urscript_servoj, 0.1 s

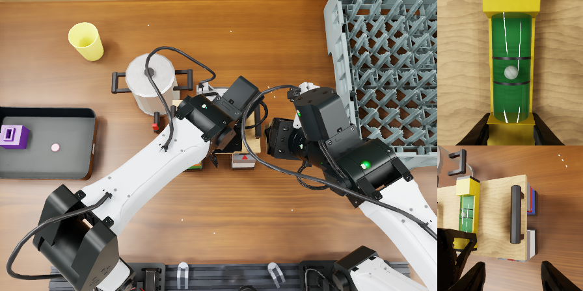R joints 29 68 62 -47 -3 34, 272 -87 226, 49 34 -80, 1 -92 -38, 44. L joints -40 99 80 -60 -11 -41, 290 32 144, 26 0 -97, 0 -100 0, 28. Camera 33 24 898, 30 0 -95, -1 -100 -1
servoj([0.4983, 1.1891, 1.0906, -0.8217, -0.0456, 0.6000]) # right
rq_move(135) # right
servoj([-0.7025, 1.7346, 1.4039, -1.0389, -0.1858, -0.7101]) # left
rq_move(177) # left

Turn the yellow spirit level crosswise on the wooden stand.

rq_move(133) # right
rq_move(69) # left
